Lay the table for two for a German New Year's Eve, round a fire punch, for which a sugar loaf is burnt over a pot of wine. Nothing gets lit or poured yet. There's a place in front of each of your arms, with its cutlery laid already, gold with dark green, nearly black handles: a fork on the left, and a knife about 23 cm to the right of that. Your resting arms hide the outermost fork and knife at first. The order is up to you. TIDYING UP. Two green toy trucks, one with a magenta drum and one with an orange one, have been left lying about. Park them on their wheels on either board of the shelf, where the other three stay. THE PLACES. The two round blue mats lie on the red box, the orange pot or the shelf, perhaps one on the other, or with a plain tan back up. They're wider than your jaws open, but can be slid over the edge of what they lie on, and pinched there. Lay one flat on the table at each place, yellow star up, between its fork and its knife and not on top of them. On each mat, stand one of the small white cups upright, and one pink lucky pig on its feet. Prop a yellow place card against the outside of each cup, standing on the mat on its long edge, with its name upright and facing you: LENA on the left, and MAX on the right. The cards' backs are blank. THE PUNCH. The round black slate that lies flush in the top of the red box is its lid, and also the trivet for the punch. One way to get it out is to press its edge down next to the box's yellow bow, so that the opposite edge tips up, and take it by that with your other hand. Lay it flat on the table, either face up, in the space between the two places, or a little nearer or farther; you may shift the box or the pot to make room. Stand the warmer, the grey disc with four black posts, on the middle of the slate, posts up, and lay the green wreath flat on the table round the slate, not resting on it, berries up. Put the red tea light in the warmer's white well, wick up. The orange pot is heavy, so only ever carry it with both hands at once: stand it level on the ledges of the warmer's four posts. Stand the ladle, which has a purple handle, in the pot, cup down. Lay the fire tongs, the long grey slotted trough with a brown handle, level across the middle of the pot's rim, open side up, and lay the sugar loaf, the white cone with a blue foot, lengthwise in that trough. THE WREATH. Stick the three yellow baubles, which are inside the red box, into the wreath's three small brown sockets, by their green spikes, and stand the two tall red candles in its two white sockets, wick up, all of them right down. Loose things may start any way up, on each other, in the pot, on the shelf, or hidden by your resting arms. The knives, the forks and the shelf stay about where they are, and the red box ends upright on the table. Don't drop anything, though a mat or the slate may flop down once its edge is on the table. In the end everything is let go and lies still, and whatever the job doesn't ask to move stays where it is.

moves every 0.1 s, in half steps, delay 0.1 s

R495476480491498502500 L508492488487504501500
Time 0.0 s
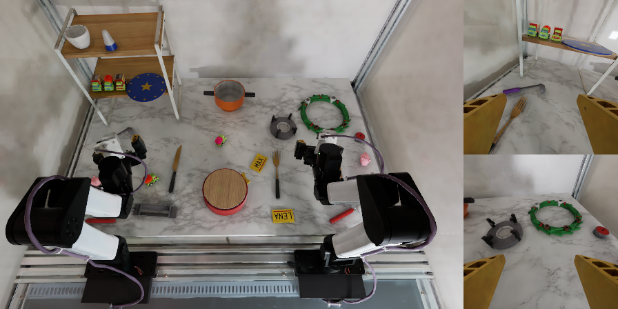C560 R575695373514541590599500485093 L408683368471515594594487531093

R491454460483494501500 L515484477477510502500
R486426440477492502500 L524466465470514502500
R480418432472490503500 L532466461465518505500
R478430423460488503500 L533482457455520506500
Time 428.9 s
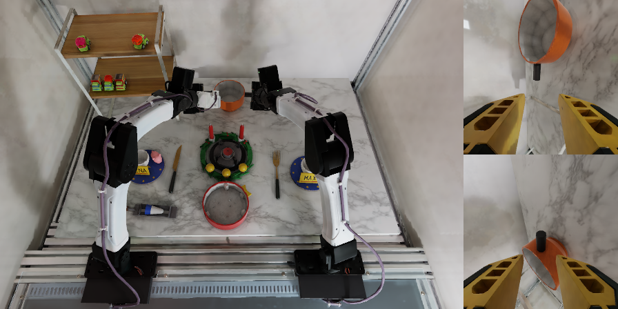C560 R520693427476568569497571429043 L473686419529567568502571430043

L488508511498500506500
L488510511498498506500
L488510511498498506500
L488510511
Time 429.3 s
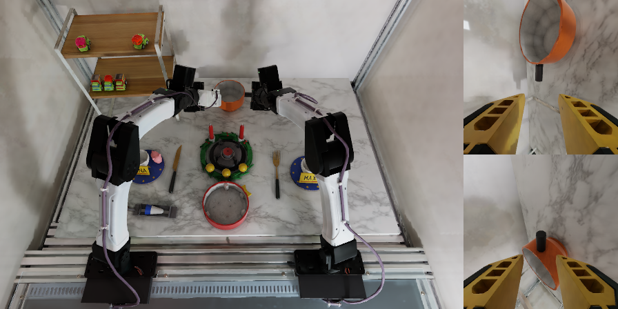C560 R520693427476568569497571429043 L473686421528567569501571430043

L488510511
L488508511498500506500
L490508512
L490510514
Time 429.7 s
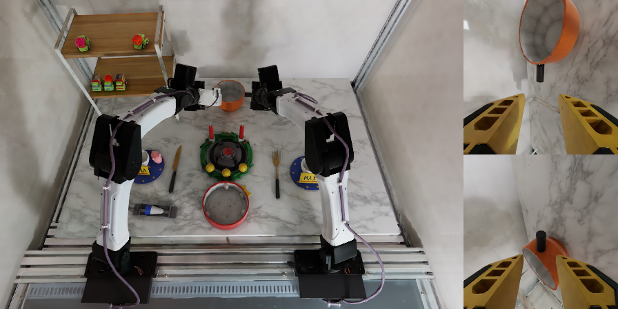C560 R520693427476568569497571429043 L474687422527568568500571430043

L490510512
L488512511
L490512512
L490512514497500503500
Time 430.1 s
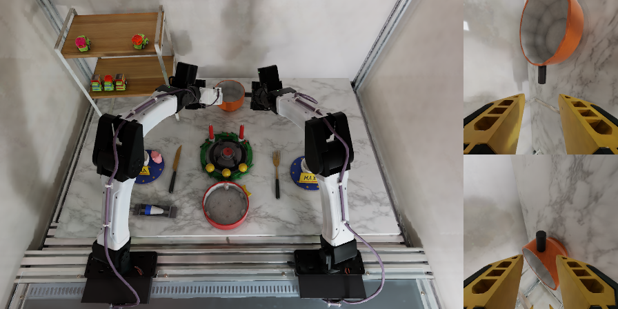C560 R520693427476568569497571429043 L474687424527568568499571430043

L490516514
L492520514
L490524514
L491526516
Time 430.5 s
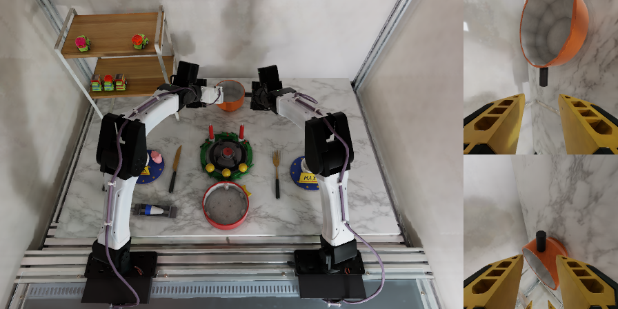C560 R520693427476568569497571429043 L475688426527568568498571430043

L491524516
L491522516
L490516512
L488510507
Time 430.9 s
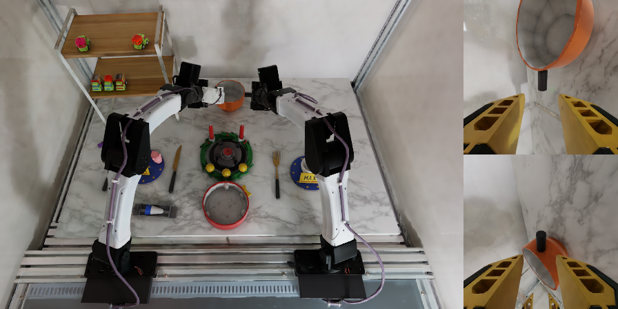C560 R520693427476568569497571429043 L476691429526568568498571430043

L486508504
L486506504
L487506502
L487506502
L487508502
L487506502
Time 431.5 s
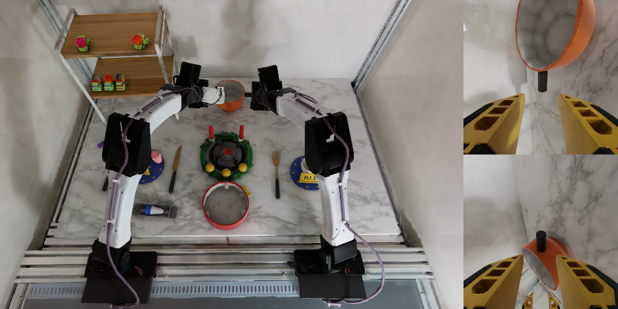C560 R520693427476568569497571429043 L476692429526569568497571429043

L489506503
L496502501
hold
hold
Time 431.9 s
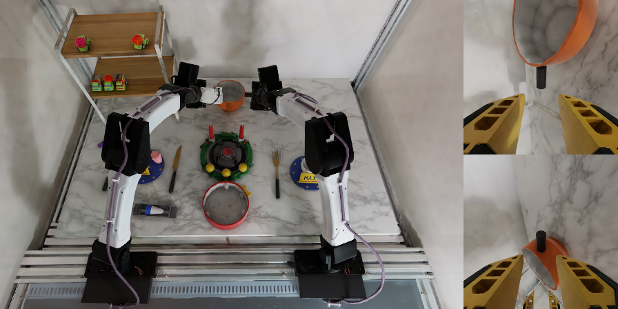C560 R520693427476568569497571429043 L474693429525569568498570429043

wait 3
R497516518 L511516513500498500500
R495534534500496500500 L519532528
R490548541 L523544536
R488562534494496498500 L518554530495498503500
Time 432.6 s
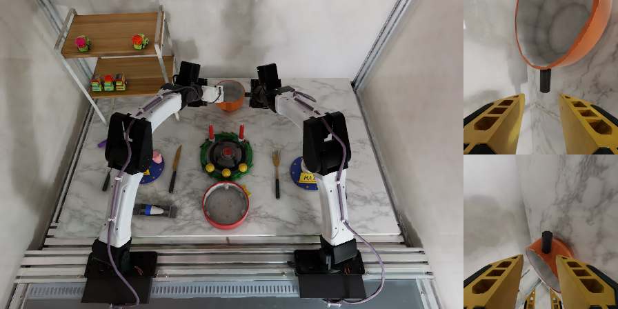C560 R519693431476566571496572431043 L475694433525568569498571430043

R491552524494496498500 L517540521496498501500
R492536521 L515522519
R496522507496496499500 L514508508
R500518500494496498500 L512500501
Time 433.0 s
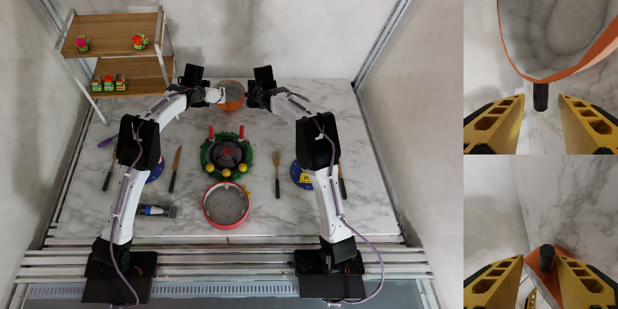C560 R517699436476566571496573431043 L476701438524569568498571429043

R502522492493496496500 L510502494
R502522492493496496500 L510504494
R502524492492496498500 L510504494
R502524492492496498500 L510504494
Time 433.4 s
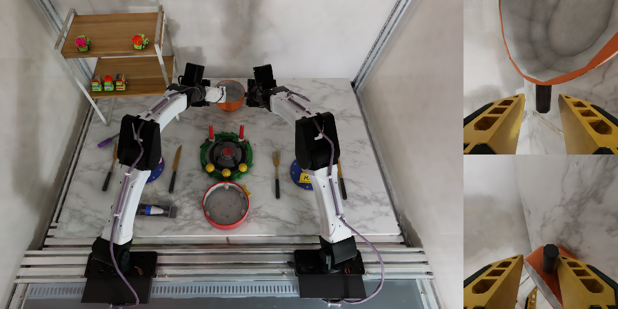C560 R517698437476566571496573431043 L476701438524569568498571429043

R502522492494496498500 L509502496
R502518492495498496500 L509502496
R501510496 L505502497
R501508496
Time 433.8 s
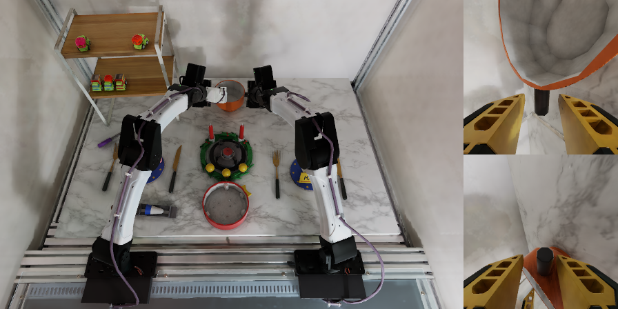C560 R517700436475568570497571430043 L477701438524569568498570429043

R501504498
hold
hold
hold
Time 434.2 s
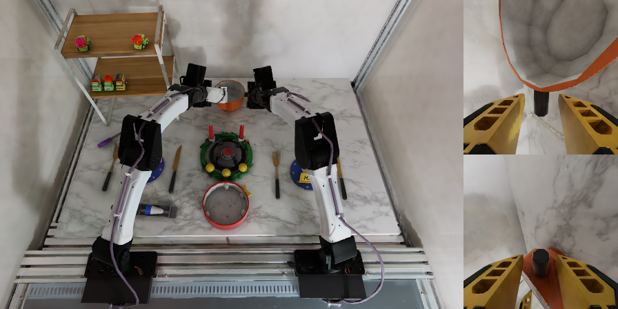C560 R517701436476568569498571429043 L478701438524569568498570429043

R500498500502500501460 L498502501502500501460
R500498500502500501460 L498502501502500501460
R500498500502500501478 L498502501502500501478
R498498499500500500482 L498502499500500500483
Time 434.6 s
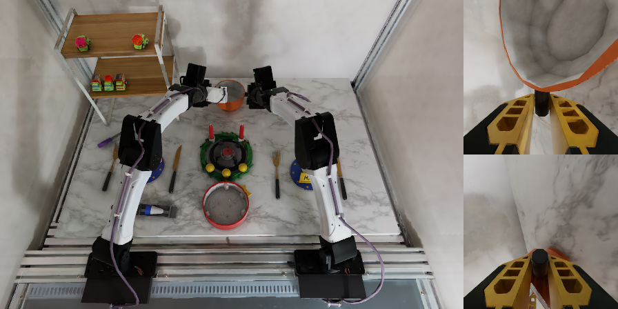C560 R517701436476568569498571429018 L478701438524569568498570429018

R498500499500500500482 L498502499500500500483
R500498500500500500482 L498502499500500500482
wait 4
R499462498504500501490 L501462498504500499490
R500426494506500502490 L499422496507500498490
R500424471504500501490 L510412474507502498490
R502422449501502498490 L516402451507502498490
R505410433 L512390435505500497490
R507396433504504501490 L503380437507498498490
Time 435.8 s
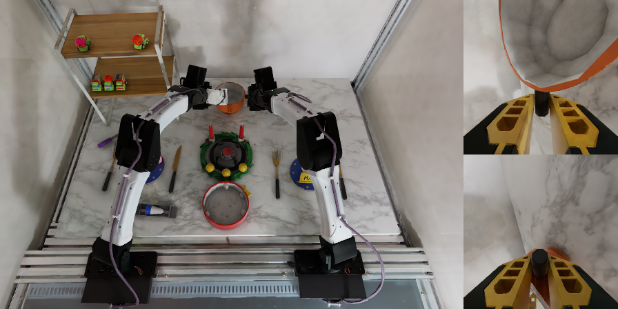C560 R518701431476571566499568426018 L478701432524572565499568426018

R504384441510506501490 L499370444513500499490
R499372446514504502490 L494360446516500501490
R498362449518504503490 L490352449518500501490
R500356450520504504490 L491350452520500502490
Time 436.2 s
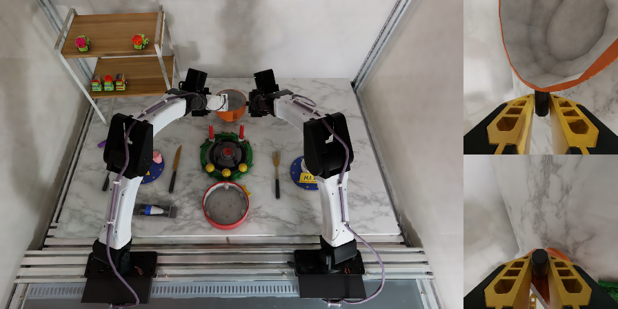C560 R518696419476575561500563423018 L478696421524575561500563423018

R501356446520504504490 L490350449520500502490
R501356444520504504490 L489354445520498502490
R500372434520502504490 L488368432518496501490
R499386425519500505490 L489382420518494503490
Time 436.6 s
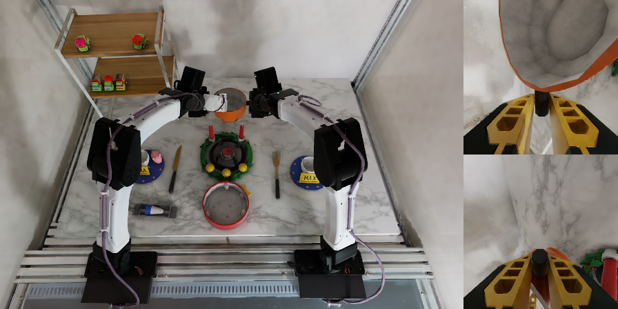C560 R517684409476574563500565424018 L478684410524574563501565424018

R500406413517498505490 L489404406516492502490
R498418412517494505490 L489416401518490503490
R498426412519494505490 L487424401518488503490
R496426418522494504490 L488426403520488504490
